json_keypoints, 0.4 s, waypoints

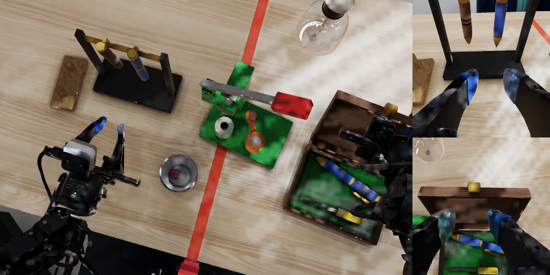R 362 -244 188, 66 -7 -75, -9 -100 1, 34. L 275 184 86, 98 -6 -17, -6 -100 0, 27. Camera 135 -21 818, 21 6 -98, 27 -96 0
{"right": {"points": [282.1, -235.6, 277.8, 364.0, -217.1, 188.0, 359.2, -270.5, 188.5]}, "left": {"points": [157.0, 190.8, 106.9, 273.6, 160.7, 85.9, 276.4, 207.2, 86.0]}}

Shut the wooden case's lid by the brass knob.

{"right": {"points": [324.9, -238.0, 237.5, 406.8, -220.2, 147.4, 400.7, -274.4, 147.6]}, "left": {"points": [157.1, 190.7, 106.9, 273.6, 159.6, 85.9, 276.5, 208.0, 85.9]}}
